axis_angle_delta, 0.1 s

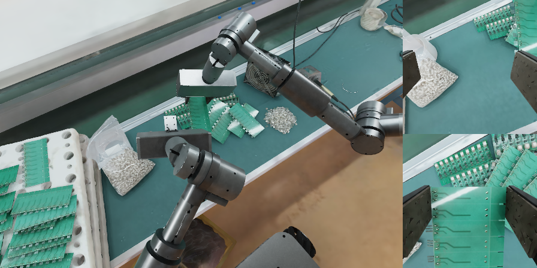R 630 -73 164, 36 -2 -93, -47 -86 -17, 59. L 534 87 233, 60 -18 -78, -45 -88 -15, 77. Camera 217 215 810, 40 -30 -86, -59 -80 0

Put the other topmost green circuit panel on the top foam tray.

right position: 0.0 0.0 0.0; rotation: 0.74 -0.64 0.19 0.4; gripper: 5.4
left position: -1.9 -5.6 -0.6; rotation: 0.27 -0.03 -0.96 1.5; gripper: 7.8
